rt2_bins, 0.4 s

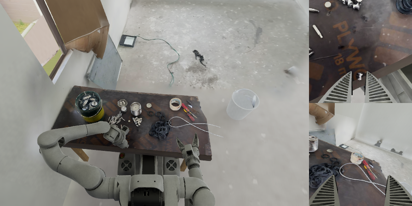R 368 -255 177, 93 2 -36, 13 -94 30, 119. L 365 176 25, 16 -9 -98, -50 -87 0, 31. Camera -146 -13 1354, 55 -2 -83, -1 -100 2

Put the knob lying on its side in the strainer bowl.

0 128 128 128 128 128 128 2 128 128 126 128 128 128 186
